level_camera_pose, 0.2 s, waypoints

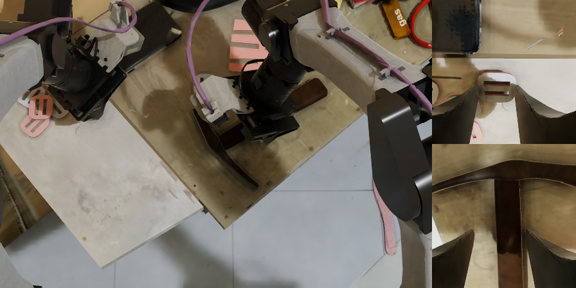R 60 848 332, -42 85 -31, -48 8 87, 60. L -204 855 376, 30 93 21, 65 -4 -75, 41. Camera 882, 0 94 34, 100 0 0
R515712333458585469452508587060 L449714344530593521565496425041

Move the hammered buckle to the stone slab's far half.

R528704342452587494494503600060 L448715348531592524565498424030
